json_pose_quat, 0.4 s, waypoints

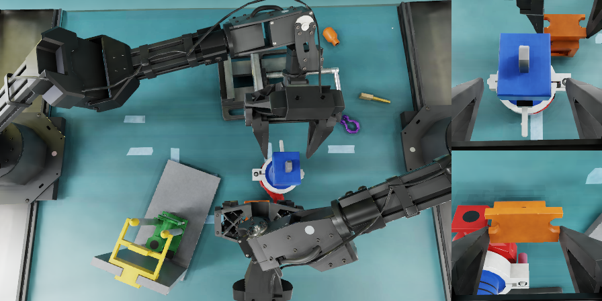R -121 -45 63, 24 0 -97, 0 100 0, 56. L -25 -97 149, -71 0 -71, 0 100 0, 69. Camera -142 2 673, 23 2 -97, -1 -100 -2
{"right": {"position": [-0.121, -0.045, 0.063], "rotation": [0.123, 0.000, 0.992, -0.001], "gripper": 0.056}, "left": {"position": [-0.025, -0.097, 0.149], "rotation": [0.383, 0.001, -0.924, 0.001], "gripper": 0.069}}

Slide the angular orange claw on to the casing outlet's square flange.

{"right": {"gripper": 0.044}, "left": {"position": [-0.047, -0.097, 0.127], "rotation": [0.384, -0.002, -0.924, -0.006]}}
